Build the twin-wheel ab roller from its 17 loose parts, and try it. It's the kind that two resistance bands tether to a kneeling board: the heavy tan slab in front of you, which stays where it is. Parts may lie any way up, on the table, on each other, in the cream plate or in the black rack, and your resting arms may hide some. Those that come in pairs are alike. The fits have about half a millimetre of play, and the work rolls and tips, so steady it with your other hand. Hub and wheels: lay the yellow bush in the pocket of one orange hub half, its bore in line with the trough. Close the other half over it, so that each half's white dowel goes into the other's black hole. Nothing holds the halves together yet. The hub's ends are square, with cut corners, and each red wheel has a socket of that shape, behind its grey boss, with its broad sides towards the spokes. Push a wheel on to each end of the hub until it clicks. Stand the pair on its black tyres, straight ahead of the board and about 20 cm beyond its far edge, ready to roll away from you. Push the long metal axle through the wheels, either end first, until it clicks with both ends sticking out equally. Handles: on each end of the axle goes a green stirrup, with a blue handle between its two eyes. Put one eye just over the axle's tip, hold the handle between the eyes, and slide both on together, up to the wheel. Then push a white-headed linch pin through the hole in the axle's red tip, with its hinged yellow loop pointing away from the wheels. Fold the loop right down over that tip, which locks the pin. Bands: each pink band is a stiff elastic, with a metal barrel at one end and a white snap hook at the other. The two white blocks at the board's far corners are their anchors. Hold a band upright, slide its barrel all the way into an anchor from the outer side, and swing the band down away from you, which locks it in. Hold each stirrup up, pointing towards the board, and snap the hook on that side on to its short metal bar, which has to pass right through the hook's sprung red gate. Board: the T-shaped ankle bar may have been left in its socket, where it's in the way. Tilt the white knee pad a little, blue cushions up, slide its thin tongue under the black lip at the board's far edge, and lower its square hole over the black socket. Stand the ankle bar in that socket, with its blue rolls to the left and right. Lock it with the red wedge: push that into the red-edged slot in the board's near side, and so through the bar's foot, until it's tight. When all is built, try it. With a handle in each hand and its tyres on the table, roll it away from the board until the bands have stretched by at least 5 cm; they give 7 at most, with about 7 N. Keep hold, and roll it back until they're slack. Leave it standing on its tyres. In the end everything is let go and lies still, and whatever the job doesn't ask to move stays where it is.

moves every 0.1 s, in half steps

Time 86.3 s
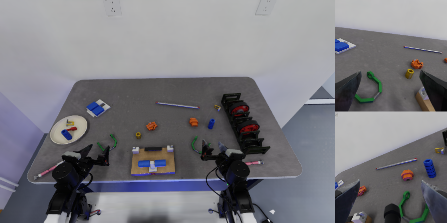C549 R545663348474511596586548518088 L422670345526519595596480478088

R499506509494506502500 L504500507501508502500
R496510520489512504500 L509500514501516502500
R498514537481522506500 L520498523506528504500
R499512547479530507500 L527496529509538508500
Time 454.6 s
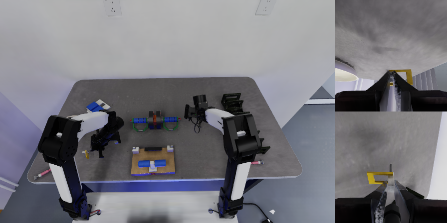C549 R545685412517572568514430570008 L397692348435574483532507406004

R497484510507500502492
R498488507
R498490507
R498490507
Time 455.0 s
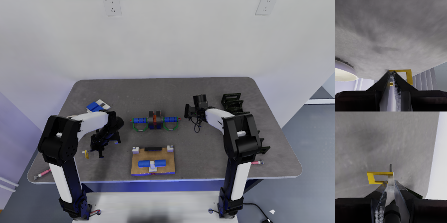C549 R545684413516571569514429569008 L397692348435574483532507406004

R498492505
R498494505
R498494505
R499494504
R499494504
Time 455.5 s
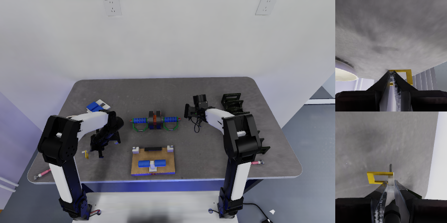C549 R544684413516570569514429569008 L397692348435574483532507406004

R499494504
hold
hold
R490494497495488491492 L511516490490506501497
R480490492490476482492 L521534480482510504497
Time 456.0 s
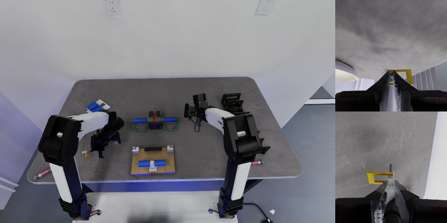C549 R543683413516570569509429570008 L397693347434573482530504405004

R472492486485466475492 L519540481484508503497
R471496483485464474492 L511534490492504501497
R471496483485464474492 L504520499
R471494484483464474492 L504510499
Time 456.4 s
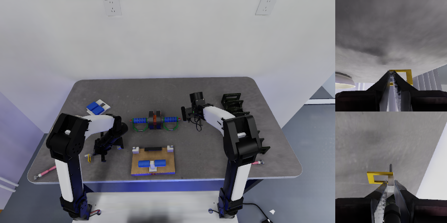C549 R538681411512574566483436575008 L399698345432571480527499404004

R473494484483464476492 L504506499
R475496481485464475492 L504506499
R472498480485462474492 L504506499
R473496482485462474492 L504504499
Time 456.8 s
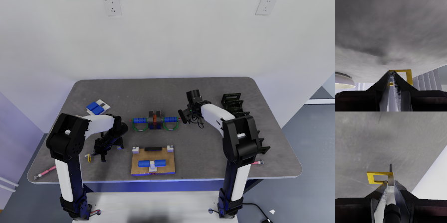C549 R533679409509577563460445573008 L399698345432571480527499404004

R473496482485462475492 L504506499
R475496481485462475492 L502504499
R475498481485462475492 L502504499
R475498481485462475492 L502504499
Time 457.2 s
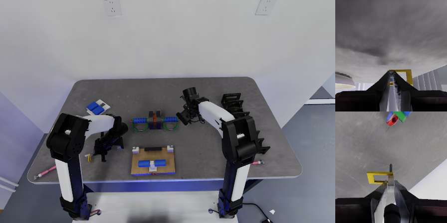C549 R527677406506581559435459563008 L399698345432571480527499404004

R474498479483462476492 L502504499
R474500479483460476492 L504504499
R474504479483460476492
R474506479484460478492
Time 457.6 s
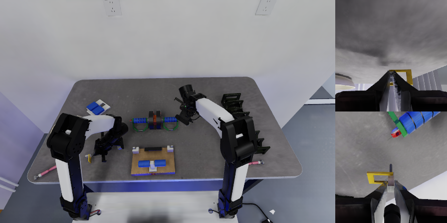C549 R522674404504584555417472548008 L399698345432571480527499404004

R473504477486460477492
R475504477486458477492
R476504479486458477492
R476504479486458477492
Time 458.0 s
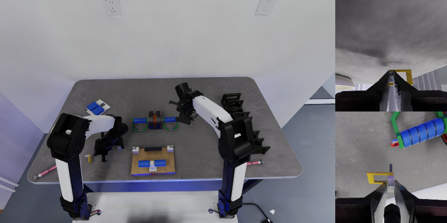C549 R517673401501586551405486527008 L400698345432571480527499404004

R476504479486460477492
R480504479487464479492
R487508481488474485492
R490514484489478487492
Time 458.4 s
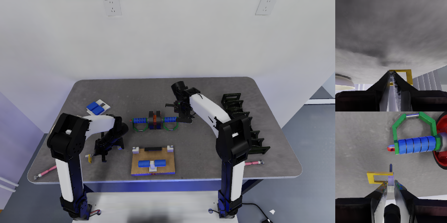C549 R513671399500588547401495509008 L400698345432571480527499404004

R491518486489478487492
R493520486490480489492
R498522488491488492492
R499524492494492494492
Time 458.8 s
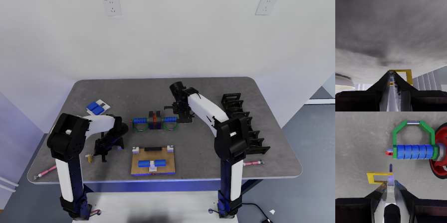C549 R511673398499590544400500499008 L400698345432571480527499404004

R499526492494496496492
R502520493495496498492
R502514495
R502512495
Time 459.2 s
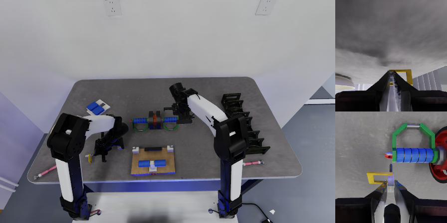C549 R511674398499590544400500498008 L400698345432571480527499404004

R504510494
R504510494
R504512494496500495492
R504512492494500496492
R504510494
R506510494
R506512492
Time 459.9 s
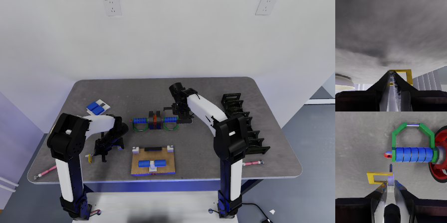C549 R510674398499590544400500497008 L400698345432571480527499404004

R506512492
R506512492
R506512492
R506512492 L500504500
R506512492 L500510500
R504510494 L500514500
R503506497 L499516498
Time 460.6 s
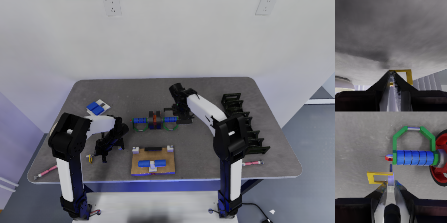C549 R511675398500591542400501497008 L400700345433571480527499404004

R504502499 L499512498
R502502499 L497510499
L497508499
L499506498
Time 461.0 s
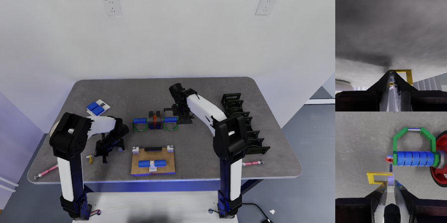C549 R511676397500591542400501497008 L400702345432571480527499404004

hold
L499504498498500501520
L499502498500500500520
L500502500500500500513
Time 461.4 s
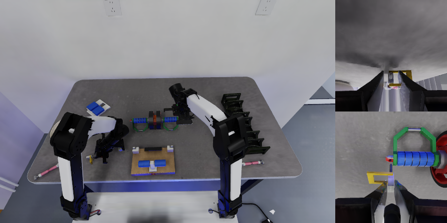C549 R511676397500591542400501497008 L399702345432571480527499404021

hold
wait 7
L509490501
L518480504
L521470506502500493500
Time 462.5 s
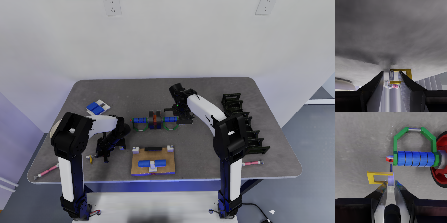C549 R511676397500591542400502497008 L402700346433571481527499404022

L518464502503498484500
L504466499505500473500
L492474496507502466500
L485484494510502461500
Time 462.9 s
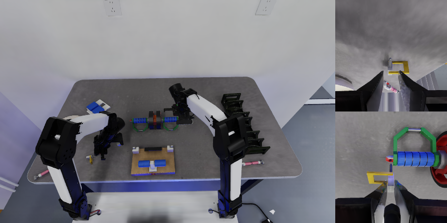C549 R511676397500591542400502497008 L402695345446583484528500404022

L487490498511504458500
L487492500511506458500
L487492500511506458500
L487492500513506458500
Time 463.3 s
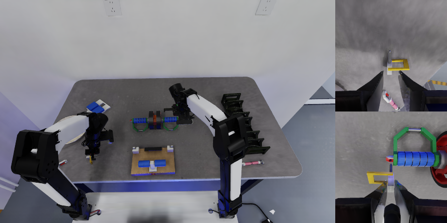C549 R511676397500591542400502497008 L399694344467594489528499404022

L488492502513506458500
L490494501515506457512
L490496501515506457512
L490496501515508457506
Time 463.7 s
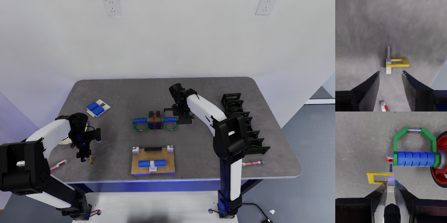C549 R511676397500591542400502497008 L395694343497600497528498404033

L491496503515508457500
L491496503517508456500
L492496501517506456500
L491500499517506456500
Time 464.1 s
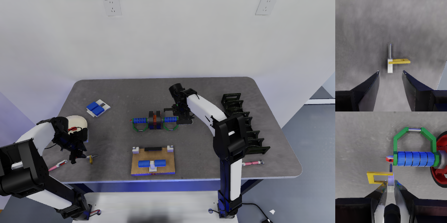C549 R511676397500591542400502497008 L393694343521598504528498404033

L491500499517506456500
L491500499515506459500
L490500501517506458500
L489500499517506458500
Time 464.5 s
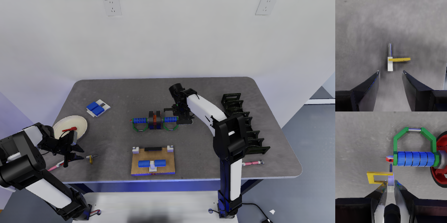C549 R511676397500591542400502497008 L390696342549586512527498404033

L489500499517506458500
L491502499517504458500
L490502497515504459500
L495498498512502473500
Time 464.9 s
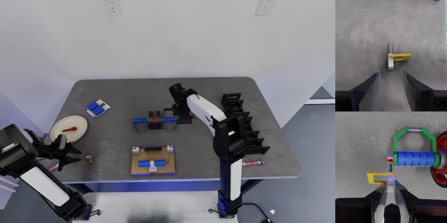C549 R511676397500591542400502497008 L388698342568571517526499403033

L497496499511502477500
L496498499511502477500
L495502498509502476500
L497498497508502480500
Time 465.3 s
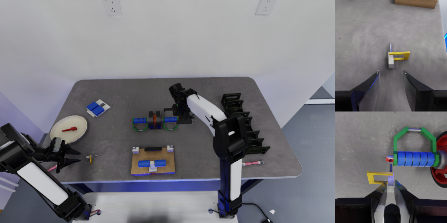C549 R511676397500591542400502497008 L387699342577560520525500403033

L497498499508500480500
L495500498507500478500
L499498498506500485500
L504492499502500493500
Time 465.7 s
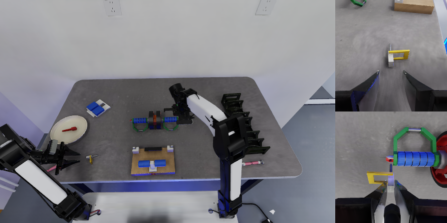C549 R511676397500591542400502497008 L386700342583551522525501403033

L503492501
L502492499
L504492499
L504494499
L504494499
L504494499
L504494499
L504494499
L504494499
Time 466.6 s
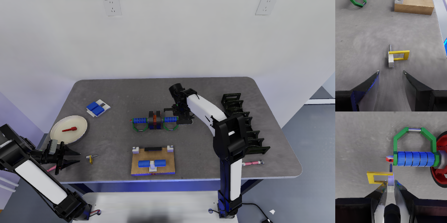C549 R511676397500591542400502497008 L386700342583551522525501403033

L502494499
L502496499
hold
hold
L509504501502498499500
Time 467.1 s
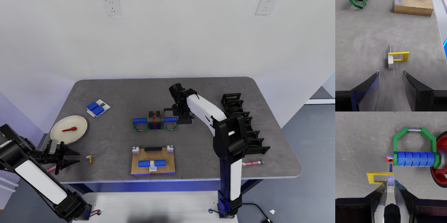C549 R511676397500591542400502497009 L387699341584550522525500403033

L518510504502494499500
L522514509
L518514511
L516512509
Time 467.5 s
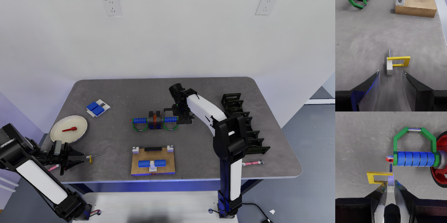C549 R511676397500591542400502497009 L391701342584549524527501404033

L509508508501496502500
L506506506
L508508506
L511508507
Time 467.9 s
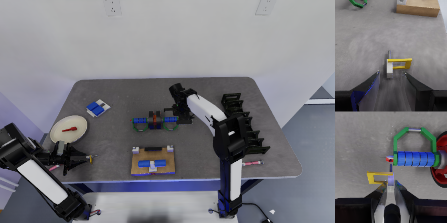C549 R511676397500591542400502497009 L393703343583550525528501404033

L509506508
L506506506
L506506504
L503504503
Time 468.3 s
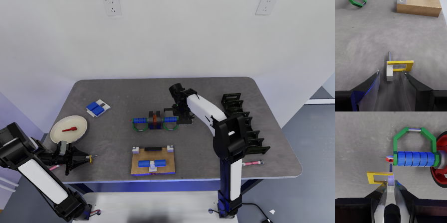C549 R511676397500591542400502497009 L395704343583550525528501404033

L499500504
L499500504500500500466
L499500503500500500466
L499500503500500500481
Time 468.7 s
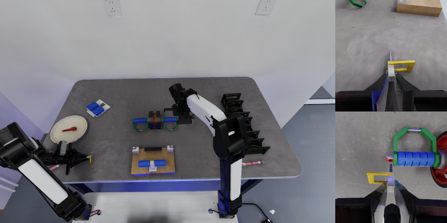C549 R511676397500591542400502497009 L395704343583550525528501404008

L499500503500500500493
L499500503500500500493
L501500502500500500493
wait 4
L500488500
L501474502
L507462508504506507493
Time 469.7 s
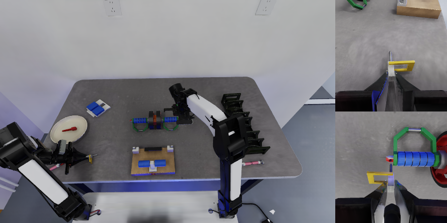C549 R511676397500591542400502497009 L395701344583550524527502404008

L514460516508510512493
L523468524512518517493
L529478528514522523493
L529486530515526526493
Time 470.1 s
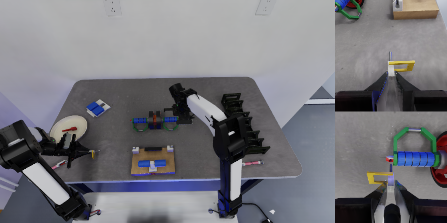C549 R511676397500591542400502497009 L399696348580556520516512402008

L526488533517526530493
L524488534519524530493
L523488536519524530493
L523488536519524530493
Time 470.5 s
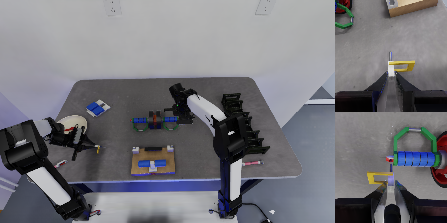C549 R511676397500591542400502497009 L405693355571569512492525404008

L524488538519524530493
L524486538521524529493
L524486538521524529493
L523484541521524529493
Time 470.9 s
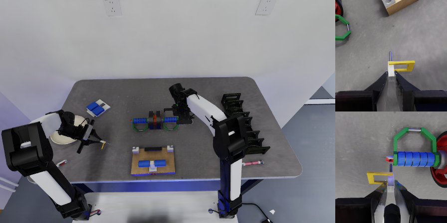C549 R511676397500591542400502497009 L411691361561579509471533410008

L523484541521524529493
L523484541521524529493
L523484541522524528493
L523484543523524530493
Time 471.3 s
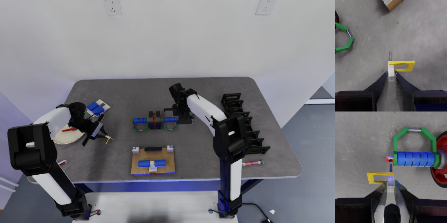C549 R511676397500591542400502497009 L416689367550586509453536419008

L524482545523524530493
L524480545525524530493
L524480545524524528493
L524480545522526528493
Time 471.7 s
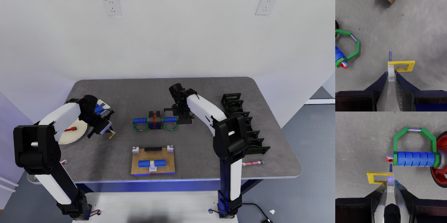C549 R511676397500591542400502497009 L422685375535593513432535436008

L524480545522526528493
L524484545522526528493
L524484545523524530493
L524482547525526530493
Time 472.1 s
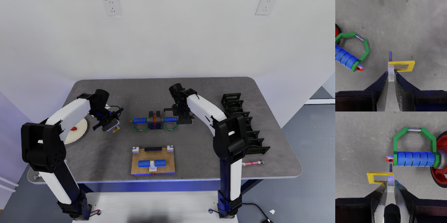C549 R511676397500591542400502497009 L427682381523596518418529451008

L524480547524526528493
L523480549524526528493
L525480548524526528493
L527480548525526530493
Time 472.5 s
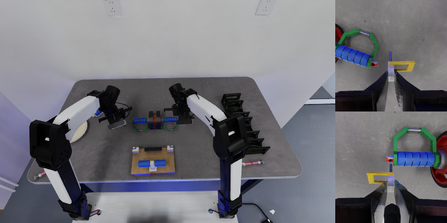C549 R511676397500591542400502497009 L433678388510595528406518472008

L527478548525524530493
L524478547524524526493
L519482542520520523493
L515484537517516519493
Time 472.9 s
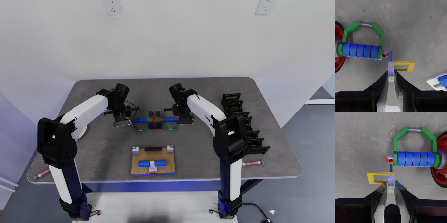C549 R511676397500591542400502497009 L439676395501593537401505488008

L507488527513508513493
L507492525511508509493
L507496525512508511493
L511496526514510510493
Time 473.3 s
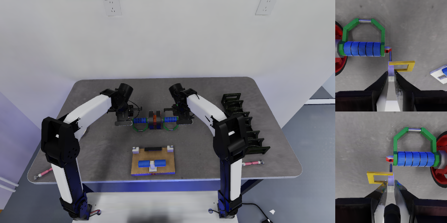C549 R511676397500591542400502497009 L441675397498591541400500495008

L508494525511506509493
L503502520508504506493
L499508515508502504493
L501508515508500504493
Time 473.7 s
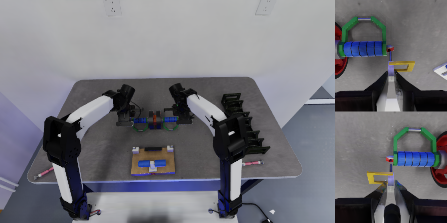C549 R511676397500591542400502497009 L442677398497590543400498498008

L498500513507500502493
L498496513507500502493
L498496513
L498494513
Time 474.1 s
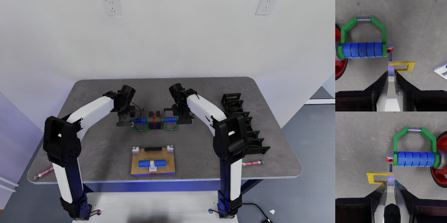C549 R511676397500591542400502497009 L442677398497590543400497498009

L498494513
L498494513
L498494513
L499496509
L498496507
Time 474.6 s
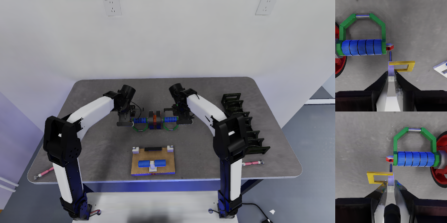C549 R511676397500591542400502497009 L442677399496589545400497498009

L499498504
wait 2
R501502502496500501492 L499500503
R499504504492500501492 L499502503499500498492
R500506506487500500492 L501504502497500497492
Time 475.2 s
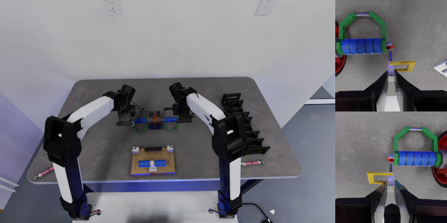C549 R511676398501592539400502498009 L441677400496589545400497498009

R500510506483498500492 L500506500494500496492
R499510504483498500492 L501506497494500494492
R500510500483498500492 L501506497494500496492
R499506496489500499492 L501504497
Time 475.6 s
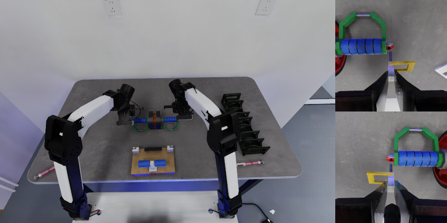C549 R511678400501595531400502497009 L441678400498590543400499498009

R498502494 L501504497
R499500496
hold
hold
hold
